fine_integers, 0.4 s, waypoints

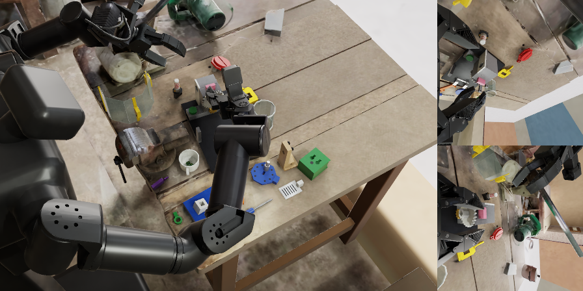R 552 139 149, 18 86 -48, 98 -19 3, 44. L 485 267 185, 65 -38 -66, 38 -59 72, 103. Camera 103 -640 1211, 27 47 -84, 87 -49 0
55184,13912,14852,-17359,-14597,-10503,4449,48457,26740,18538,22354,8408,6841,10300

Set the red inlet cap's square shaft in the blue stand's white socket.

59568,10847,13712,-18525,-13890,-12534,4526,54051,28754,14445,25140,6384,7742,10262
